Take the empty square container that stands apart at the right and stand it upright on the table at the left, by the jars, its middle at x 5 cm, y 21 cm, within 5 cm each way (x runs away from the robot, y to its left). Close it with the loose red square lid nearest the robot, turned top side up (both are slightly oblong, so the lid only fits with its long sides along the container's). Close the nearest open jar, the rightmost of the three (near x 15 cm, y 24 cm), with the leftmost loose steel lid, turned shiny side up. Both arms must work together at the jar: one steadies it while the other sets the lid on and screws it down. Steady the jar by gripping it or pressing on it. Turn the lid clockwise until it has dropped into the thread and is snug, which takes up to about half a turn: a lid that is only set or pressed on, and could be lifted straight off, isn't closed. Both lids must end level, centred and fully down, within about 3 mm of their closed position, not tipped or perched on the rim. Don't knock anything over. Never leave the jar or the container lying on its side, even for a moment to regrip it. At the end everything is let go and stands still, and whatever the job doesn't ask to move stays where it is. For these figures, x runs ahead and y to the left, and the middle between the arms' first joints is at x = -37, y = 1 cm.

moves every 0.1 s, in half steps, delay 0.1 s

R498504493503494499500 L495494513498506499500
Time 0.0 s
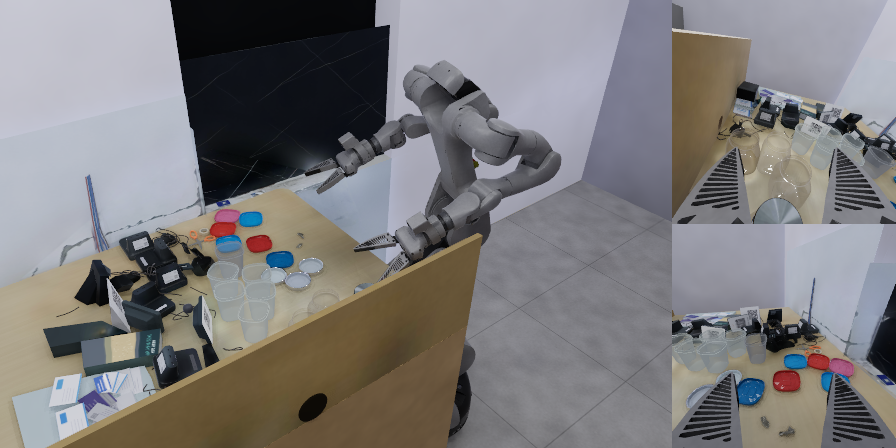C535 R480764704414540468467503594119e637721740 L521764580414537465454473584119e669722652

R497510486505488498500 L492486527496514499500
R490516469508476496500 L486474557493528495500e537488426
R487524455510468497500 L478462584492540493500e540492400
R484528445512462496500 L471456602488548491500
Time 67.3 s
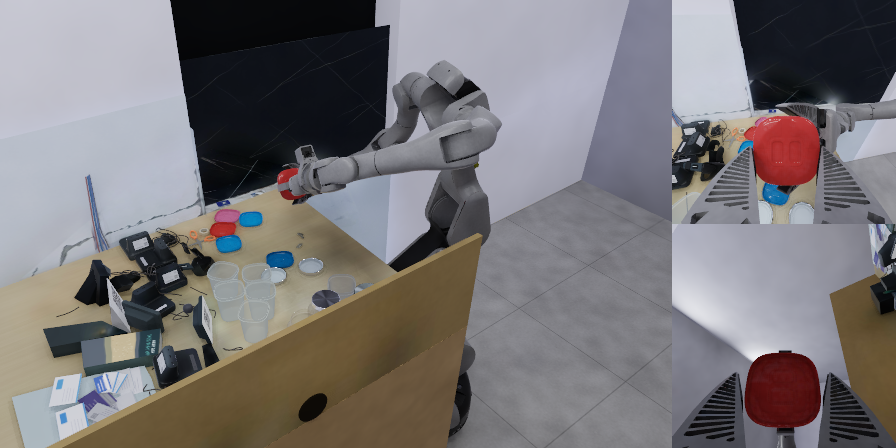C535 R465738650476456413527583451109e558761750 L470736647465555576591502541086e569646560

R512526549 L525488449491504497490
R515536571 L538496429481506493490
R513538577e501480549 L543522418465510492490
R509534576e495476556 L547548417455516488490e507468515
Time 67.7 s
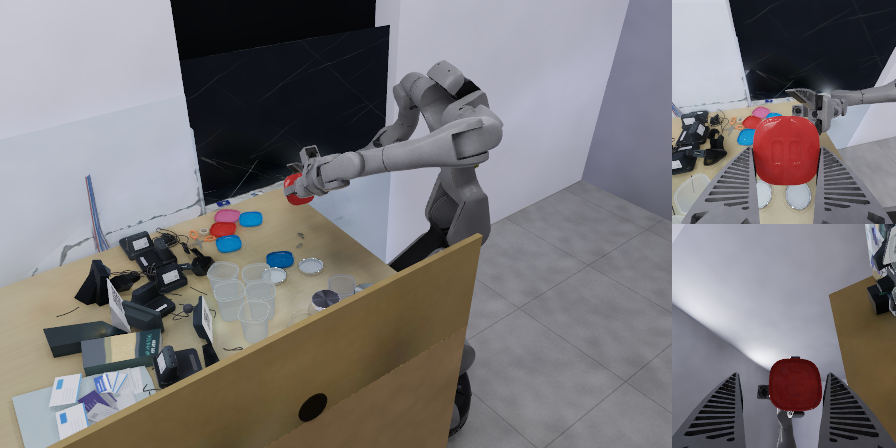C535 R467742658476456413527583450109e559760752 L475735639469561573592501538086e574644559

R505532562 L550560420450518484490e491470524
R503526550 L552566421450516484490
R498512535 L552568425452518487490
R498508523e491480537 L554572426455518488490
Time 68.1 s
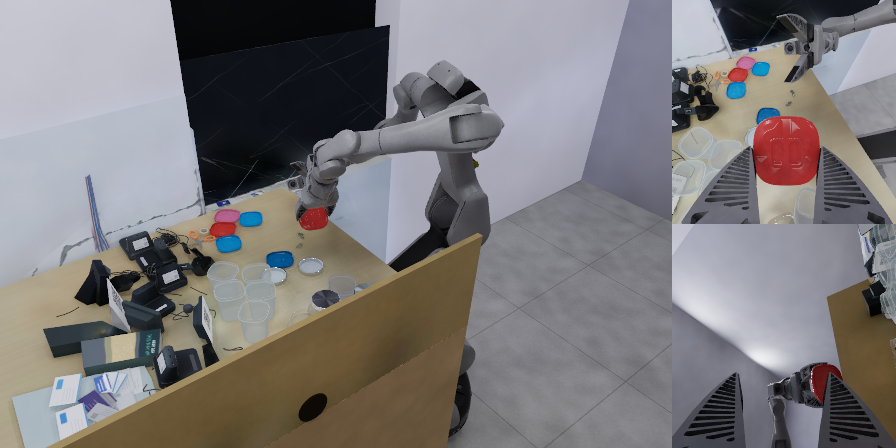C535 R468748670476456413527583451109e557757760 L485747622483584551596503526086e573637563

R500504513e489476541 L554576428460518492490
R498504506 L553580430463518495490
L550580433463518495490e483506505
L550582433463516495490e477512504
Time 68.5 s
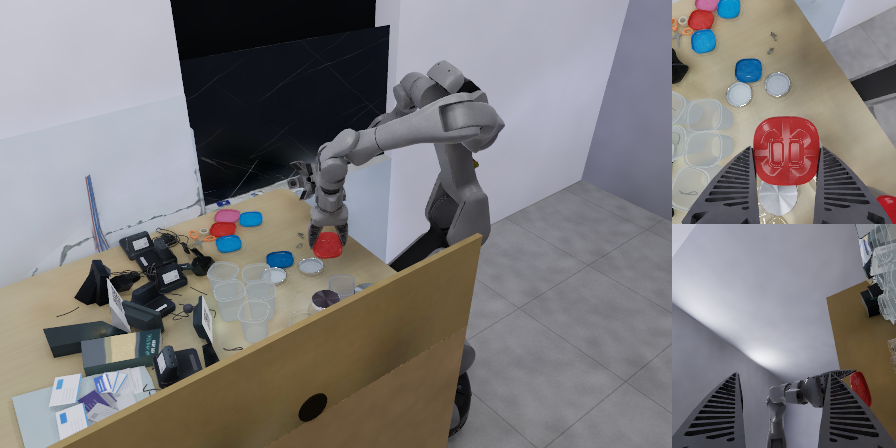C535 R468749673476457413527583451109e556754765 L497766604494597522599503511086e568634568

Re491484524 L548584443472514494490
Re490480528 L546580449477512494490
R494498504 L529568468482508496490
L519558483490506498490
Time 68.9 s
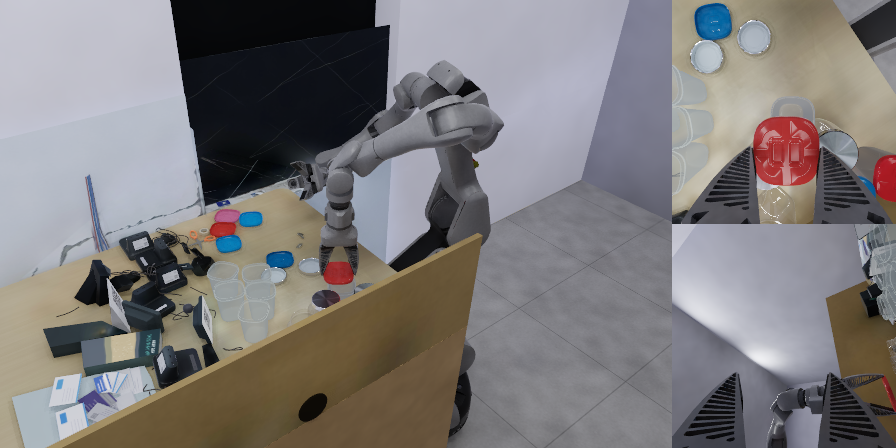C535 R468749673476457413527583451109e555752768 L505781593498600503600502501086e563636569

L512542491
Re490482522 L510530495
Re493484521 L503514497
R497496501 L503506497
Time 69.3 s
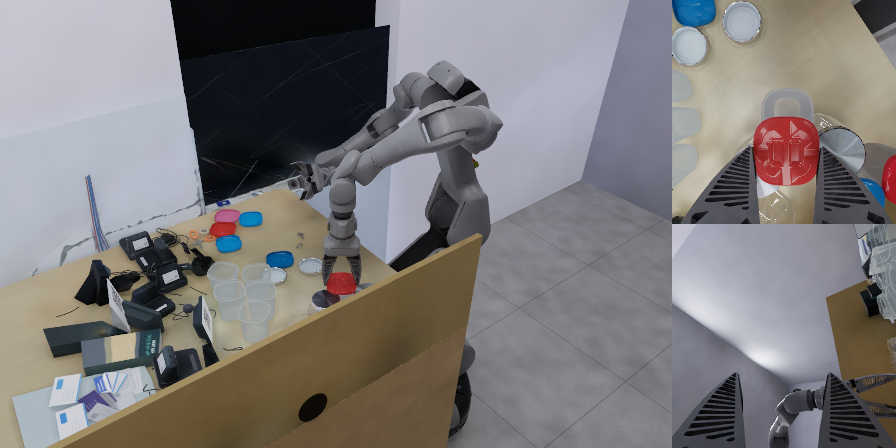C535 R468749673476457413528583451109e554751769 L507789591498600500600502499086e560639570

hold
hold
hold
hold
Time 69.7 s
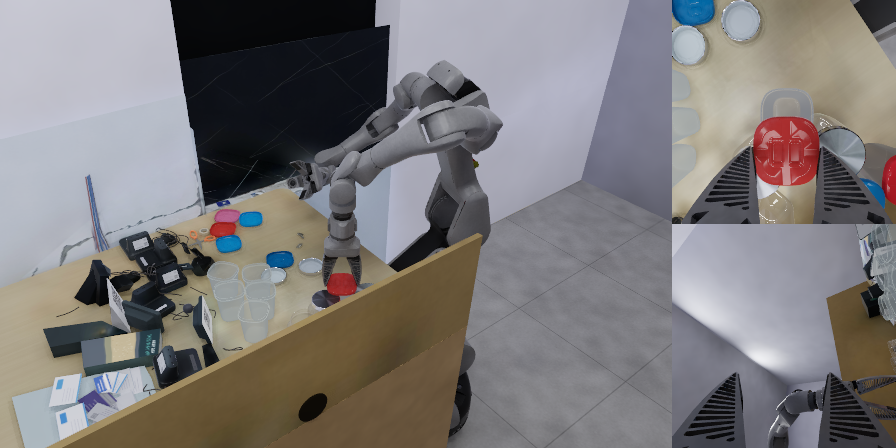C535 R468748673476457413527583451109e554750770 L507789591498600500600502499086e559640570

hold
hold
hold
hold
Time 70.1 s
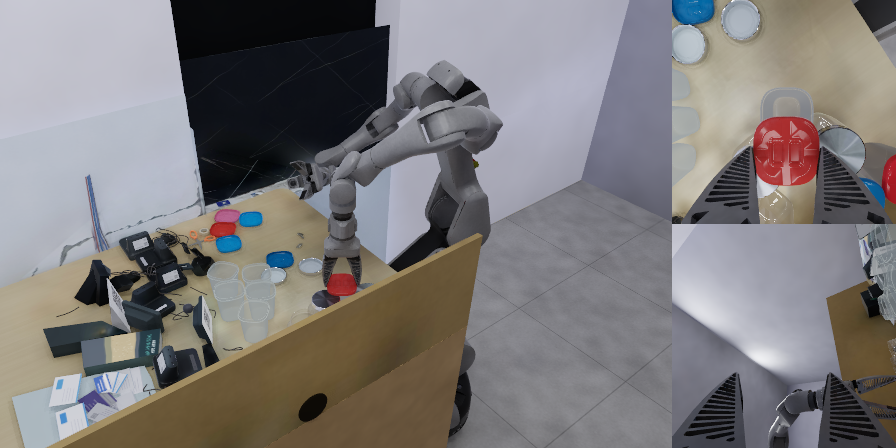C535 R468749673476457413527583451109e554750770 L507789591498600500600502499086e559640570

L500500519498502499490
L499500538498504499490
L501502551
L501506549
L502508537
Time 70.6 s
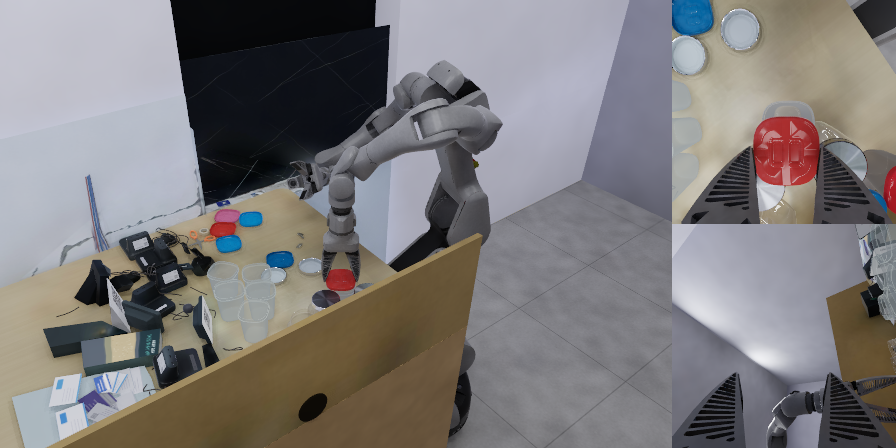C535 R468749673476457413527583451109e554750771 L506789598498600499600502497086e556640572

L504510525
L503512514
L504516508
L503516503
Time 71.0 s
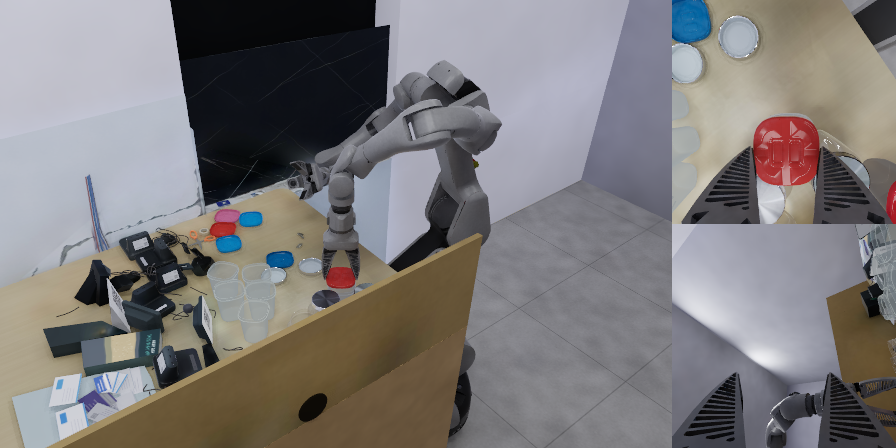C535 R468749673476457413527583451109e554750771 L507792602498600499600502497086e553641574

L502516501
L502514501
L503514499
L501514498e497516490
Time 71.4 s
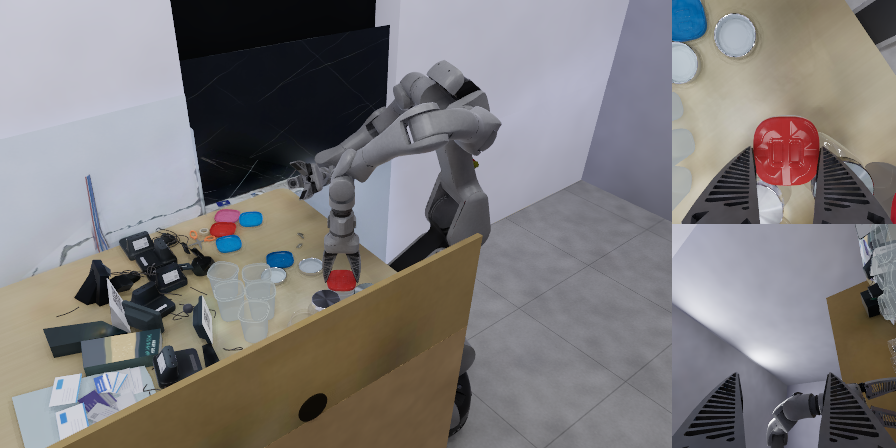C535 R468749673476457413527583451109e554750771 L507795602499600499600501497086e552643574

L500512500e497516490
L501510503
L500510500
L498510499
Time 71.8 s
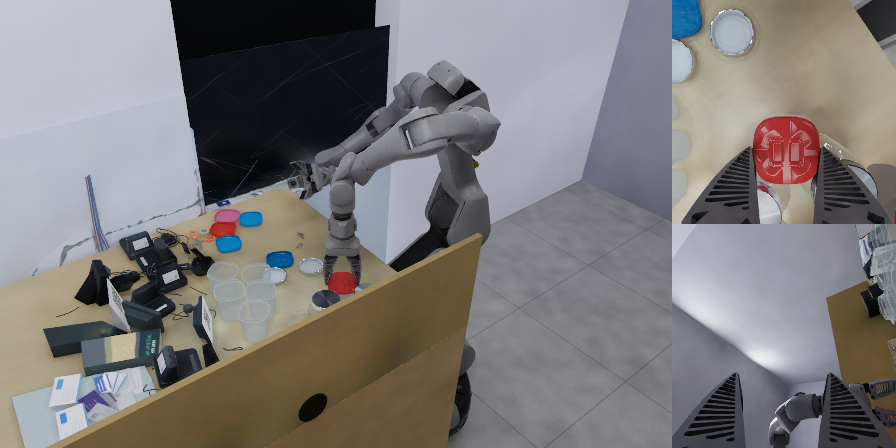C535 R468749673476457413527583451109e554750771 L508797602499600499600501497086e551645573

L497510501
L499508502
L499506502
hold
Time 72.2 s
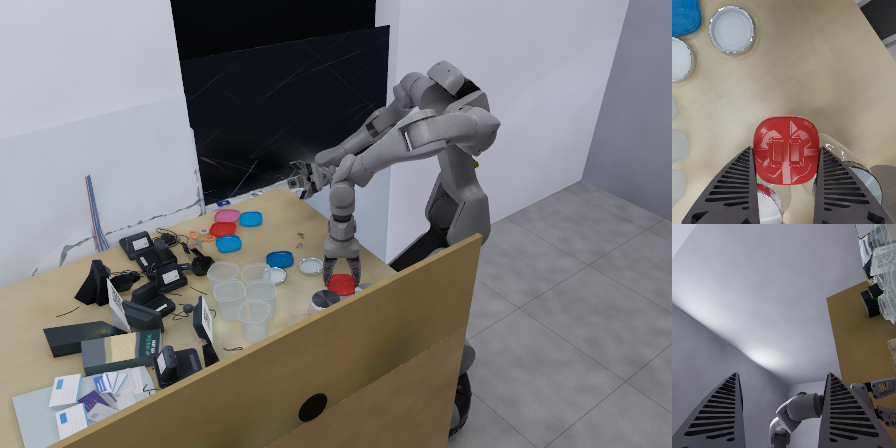C535 R468749673476457413527583451109e554750771 L507798602499600499600501497086e550646573

hold
hold
L499500502502500501519
L499500502502500501519
